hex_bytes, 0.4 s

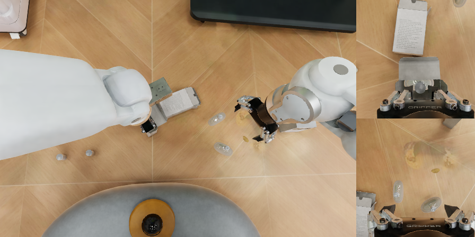R 260 592 121, 0 100 0, 53 0 -85, 88. L -18 680 142, 12 99 7, 51 0 -86, 28. Camera 776, 11 97 22, 99 -11 0

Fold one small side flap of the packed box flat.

8008008008008008002168137FA6E08017FD7DEBA4
